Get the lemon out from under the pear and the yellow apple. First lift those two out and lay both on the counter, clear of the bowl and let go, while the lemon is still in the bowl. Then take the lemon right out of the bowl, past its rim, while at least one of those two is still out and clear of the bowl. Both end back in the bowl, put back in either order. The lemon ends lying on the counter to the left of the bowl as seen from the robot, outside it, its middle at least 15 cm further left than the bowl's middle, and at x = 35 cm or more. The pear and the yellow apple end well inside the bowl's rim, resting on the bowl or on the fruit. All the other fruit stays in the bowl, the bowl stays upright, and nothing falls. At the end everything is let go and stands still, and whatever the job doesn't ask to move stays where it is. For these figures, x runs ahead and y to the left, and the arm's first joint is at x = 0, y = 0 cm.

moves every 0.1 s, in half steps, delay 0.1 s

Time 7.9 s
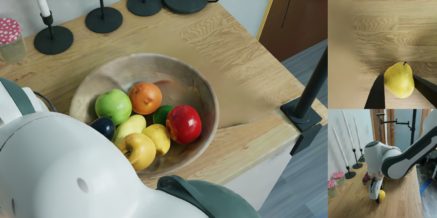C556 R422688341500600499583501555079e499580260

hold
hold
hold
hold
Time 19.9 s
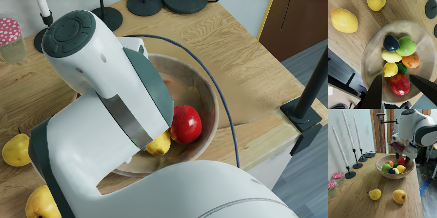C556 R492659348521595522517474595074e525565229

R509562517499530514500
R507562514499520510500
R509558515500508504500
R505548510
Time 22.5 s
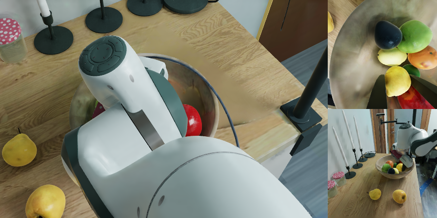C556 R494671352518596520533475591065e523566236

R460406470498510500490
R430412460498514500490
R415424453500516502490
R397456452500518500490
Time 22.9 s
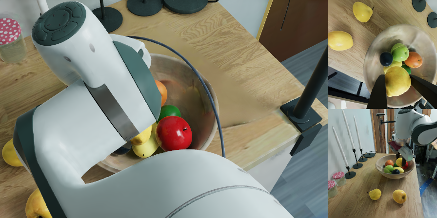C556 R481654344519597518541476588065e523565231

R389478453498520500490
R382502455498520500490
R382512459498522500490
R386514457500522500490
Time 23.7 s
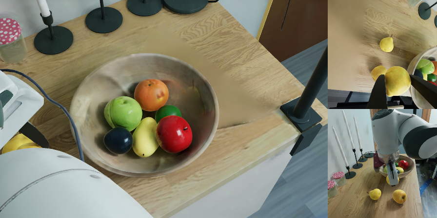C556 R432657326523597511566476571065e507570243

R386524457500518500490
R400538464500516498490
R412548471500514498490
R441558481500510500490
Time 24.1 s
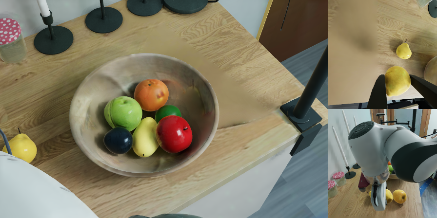C556 R411666318525596508574476562065e495577251

R457562487500506500490
R482558493
R490552497
R498538500
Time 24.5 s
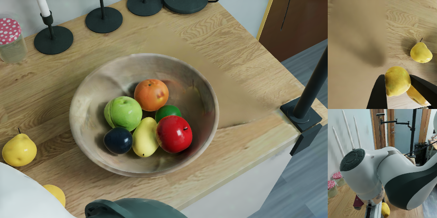C556 R405680317526596507576476560065e489582255

R500526500
R500514498
R500508498
R500502500
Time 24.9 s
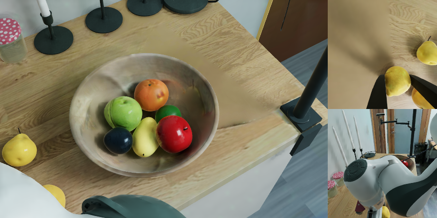C556 R405685317526596507576476560065e488583256

R500502500
R500502500500500500516
R500502500500500500516
R500502500500500502513
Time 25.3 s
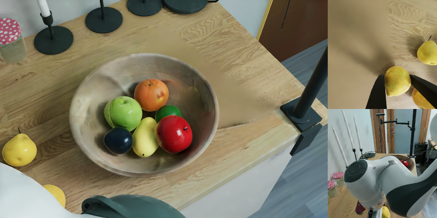C556 R405686317526596507576476560078e488583257

R500496500
R500492498
R502494496
R500494496
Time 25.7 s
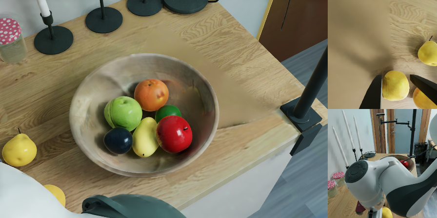C556 R405686317525597507576476560079e488583257

R500494496
R500494498
R500494498
R500494498
R500496496
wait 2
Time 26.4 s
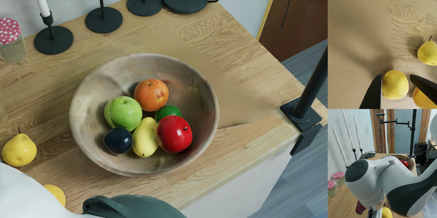C556 R405685317525597507576476560080e488583256

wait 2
R496478498
R490460497
R512438497500504500500
R538436498500506500500
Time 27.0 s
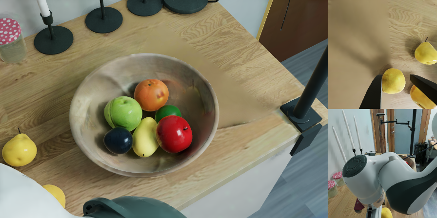C556 R405678316525597507577476560080e491580254

R560452500502524508500
R562472500501538514500
R558490499501544516500
R550490501501544514500
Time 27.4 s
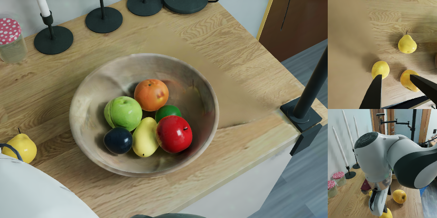C556 R417670317518598502591482539080e500574248

R544488499503542514500
R546488499503542514500
R550492499503542514500
R552492501501544516500
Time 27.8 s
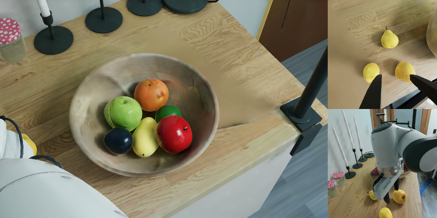C556 R427667317509600500599492507080e509569241

R554494501501540514500
R558496501503534512500
R544506501502518506500
R532514498
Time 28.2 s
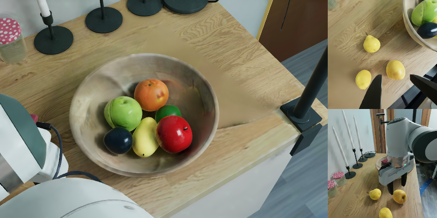C556 R439666317500600500599500483080e515566234

R512512501
R502504502
hold
hold
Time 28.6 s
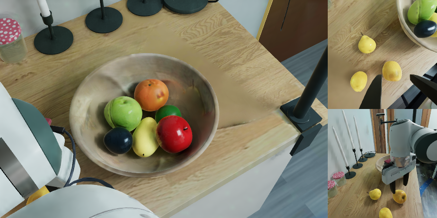C556 R440668317500600499599500483080e516566233

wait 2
R498516504502488500500
R500534506500478500500
R502558506500480500500
R502564508500484500500
R500558504502492500500
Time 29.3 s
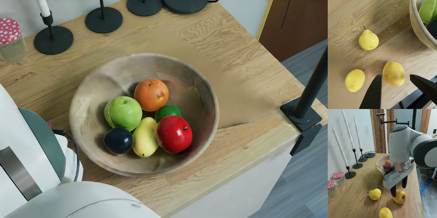C556 R440678317500600499600500498080e515567236

R500550502
R500536502
R500530502
R500516504
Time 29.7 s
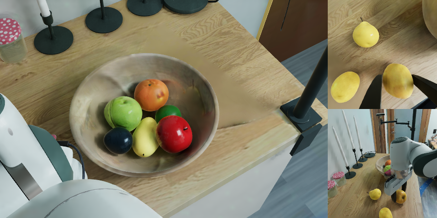C556 R440686317500600499600500498080e513568239

R502512502
R502504502500500500460
R502504502500500500460
R500502502500500500460
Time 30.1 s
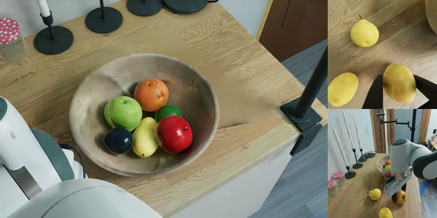C556 R440687318500600499600500498073e512568240

R500502502500500500460
R500502502500500500460
hold
hold
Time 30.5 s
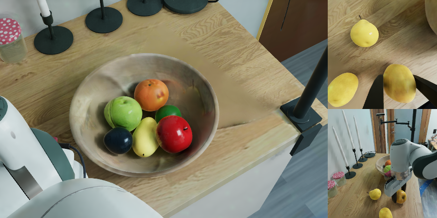C556 R440687318500600499600500498073e513568239

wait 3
R500482500
R500462500
R504428500
R508410498
R524398507500506498490
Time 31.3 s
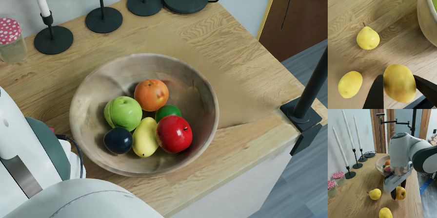C556 R441675319500600500600500498073e515567235

R537392514500510498490
R568406530500510500490
R588422537498510500490
R603458546498512500490
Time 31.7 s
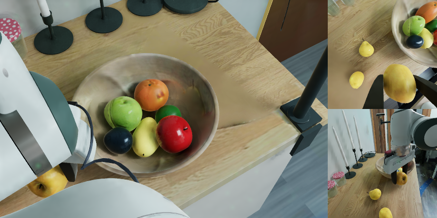C556 R454656325500600500599500490073e521565229

R603474548500512500490
R597490546500510500490
R594494542500508500490
R576496533
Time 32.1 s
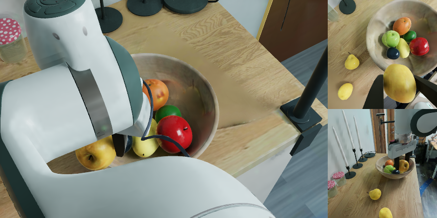C556 R475653335499600500598501482072e524565228

R564496530500504498490
R547494523
R537496518
R518496507
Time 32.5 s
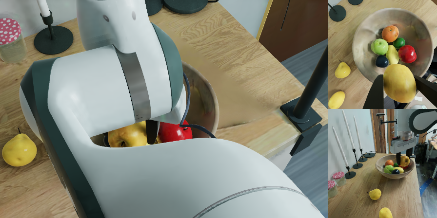C556 R485653341500600500598500480072e525565229

R506496498
R498496496
R500496496
R500496498
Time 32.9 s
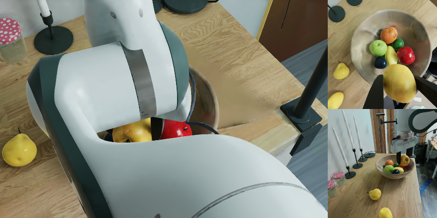C556 R486653341500600500598500480072e525565229

R500496498
R500496498
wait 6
R502514500
R502528500
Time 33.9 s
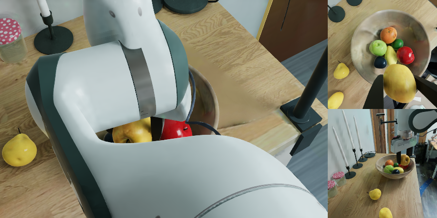C556 R486653341500600500598500480072e525565230

R502546504
R502552506
R502548506
R500542504
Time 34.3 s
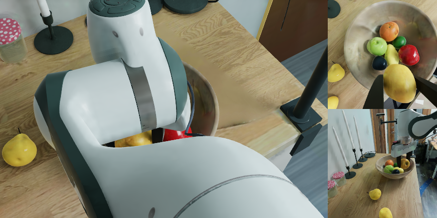C556 R486663341500600499598500480072e524565231

R500532502
R500528502
R502520502
R502516502
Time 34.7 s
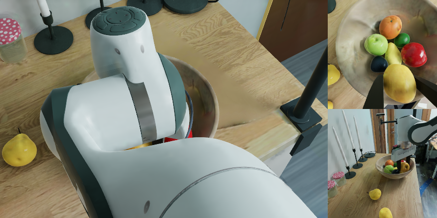C556 R486668341500600500598500480072e524566233

R502514504
R500512504
R500508504500500500514
R500504502500500500509
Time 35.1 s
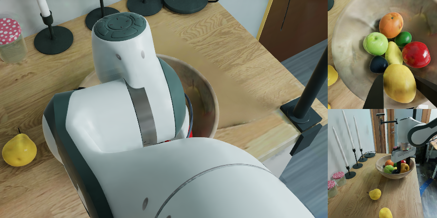C556 R486670341500600500598500480073e523566234

R500502502500500500507
hold
hold
hold
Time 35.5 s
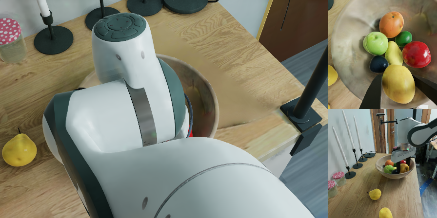C556 R486670341500600500598499480079e523566234

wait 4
R502480500
R500458500
R484432499
R468424498500498500500
R426442504500492500500
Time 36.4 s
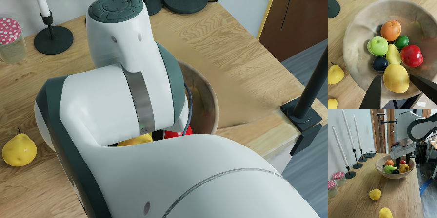C556 R483659342500600500598500480079e523566234

R397464508498488500500
R377492513498484500500
R379502517498480500500
R385508515498478502500
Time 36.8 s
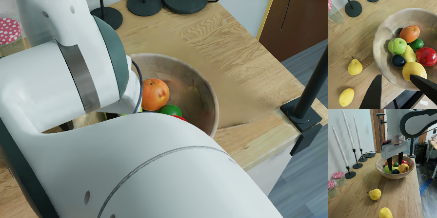C556 R460655344500600501600500493079e517568240

R383508513498478500500
R385512515498480500500
R385514515500480500500
R397518514500482500500
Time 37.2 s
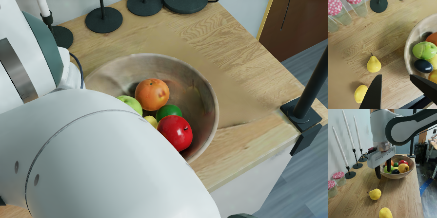C556 R435658347500600500600500509079e507573252

R409522511500486498500
R437534508498490498500
R459544508500494500500
R486542503
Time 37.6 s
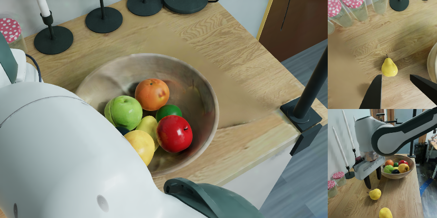C556 R420665349500600499599500517079e499579259

R496534500
R500516496
hold
hold
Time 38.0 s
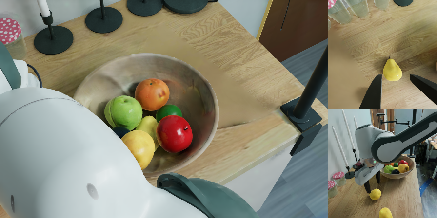C556 R420670349500600500598500517080e498580261

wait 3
R500516500500484500500
R500532500500468500500
R498554502500470500500
R498560504500476500500
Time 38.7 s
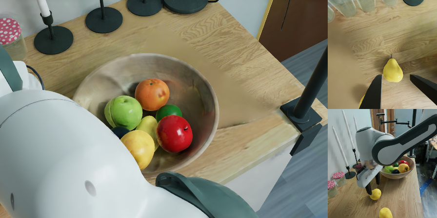C556 R420676349500600500594500533080e498581262

R498556502500486500500
R500550502
R500538502
R498530500
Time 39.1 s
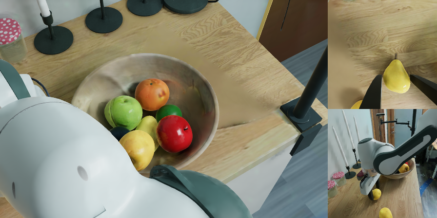C556 R420686349501600500592500539080e496583265

R500518500
R500510500
R500504502500500502460
R500502502500500500460
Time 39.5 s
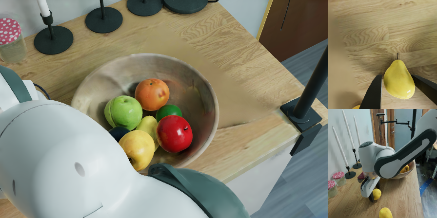C556 R420689349500600500592500539071e496584265

R500502502500500500460
R498502500500500500460
R498502500500500500460
R498502500500500500460
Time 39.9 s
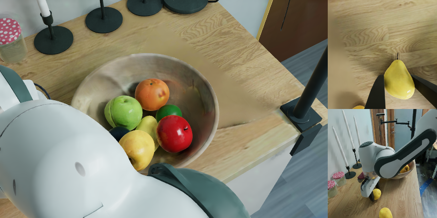C556 R420689349500600500592500539069e496584265

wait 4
R500484500
R500464500
R504432500
R510414499
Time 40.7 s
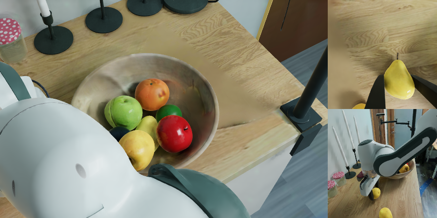C556 R419682349501600501592499539069e497583264

R530402502498498502490
R546400507498494502490
R575410514498492502490
R591426515498492500490
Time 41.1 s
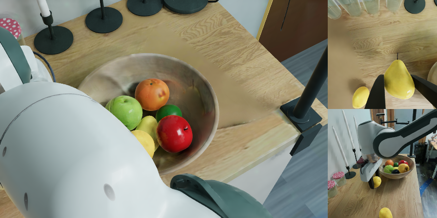C556 R429662352500600500591499542069e503578259

R609454520498492500490
R613468521500492502490
R615480519500492502490
R615482519500490502490
